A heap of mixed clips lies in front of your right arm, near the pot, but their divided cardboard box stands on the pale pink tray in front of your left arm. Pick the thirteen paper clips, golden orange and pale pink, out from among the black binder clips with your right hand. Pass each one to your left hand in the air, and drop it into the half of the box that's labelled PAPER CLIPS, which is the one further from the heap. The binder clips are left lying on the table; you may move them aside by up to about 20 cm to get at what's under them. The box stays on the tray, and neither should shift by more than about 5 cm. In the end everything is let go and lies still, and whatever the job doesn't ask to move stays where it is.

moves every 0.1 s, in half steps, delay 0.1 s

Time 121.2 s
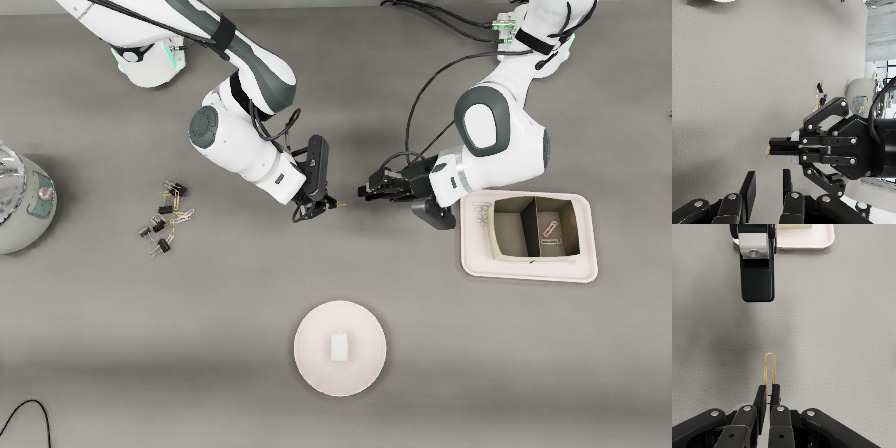C570 R490729342553584496493500400008e384609408 L505716344418557504443418502027e602600417

R532494487500488490492 L477542485498494498500
R528492487500490492492 L481540485498494498500
R524492487500492492492 L487538484498492498500
R518492489500494492492 L491536484498492498500
R516494491500494494492 L494534486498492498500
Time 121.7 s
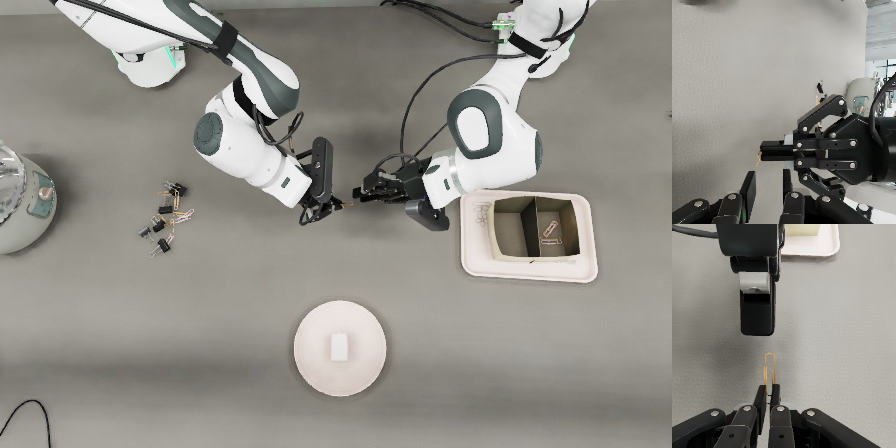C570 R492729341555584498496500400008e384610407 L502718344418557505444418502027e601601415

R514494492500494494492 L494534486498492498500
R514494492500494494492 L494532486498492498500
R512494492502496494492 L494530488498494500500
R508498494 L494522492
R504500498 L498512494
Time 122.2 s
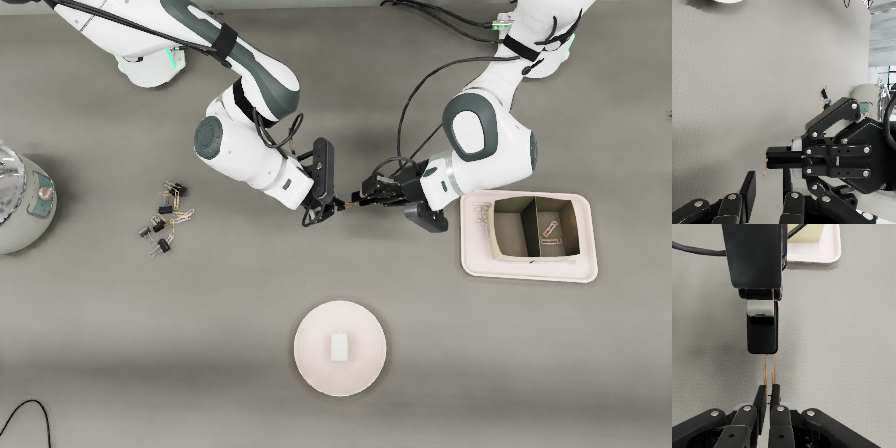C570 R494728340556583499499500400008e384611405 L502721343418557502443418501027e600603414

L500502496
R502500504 L502494498
R500498504 L504490500
R500498502 L504492502
R498498502 L504494502
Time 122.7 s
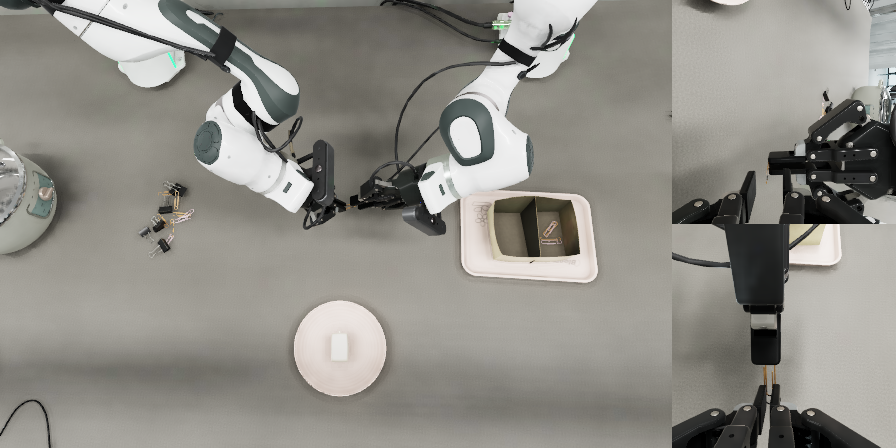C570 R494728340557582500499500400008e383612404 L501723342418557501443418501027e599604412

L504494502
L504494504
L504494504
L504494504
L504494504
L496500504
L488508506
L484512507
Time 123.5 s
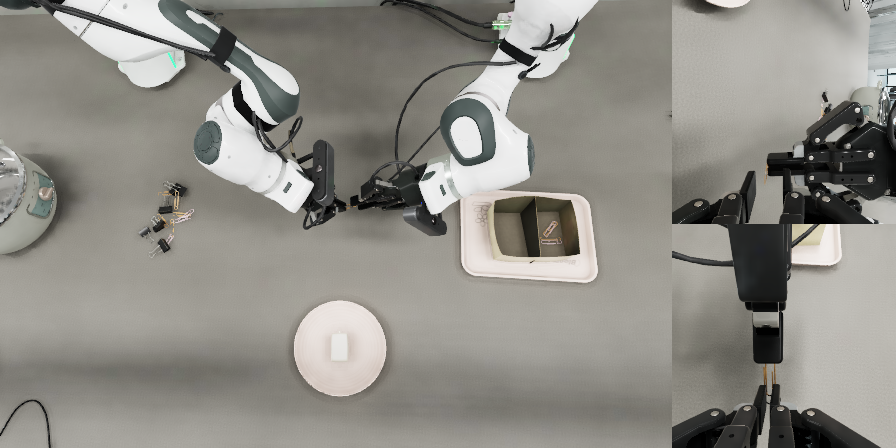C570 R494728340557582500499500400008e383612404 L501722341418557501443418501027e600604412

L482518505
L484520501
L486524498
L490524496500500498474
L490524496500500498474
